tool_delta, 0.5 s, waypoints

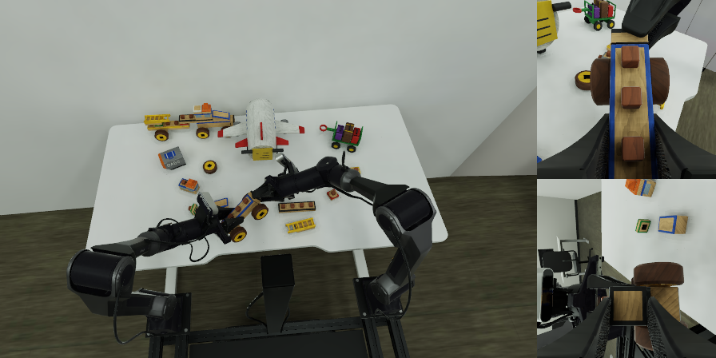R -34 827 419, -87 49 -9, 48 87 11, 30. L -100 867 372, 80 41 44, 55 -20 -81, 31. Camera 1007, -1 87 50, 100 1 0

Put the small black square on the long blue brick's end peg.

R501499485499501500513 L500472466517497488469
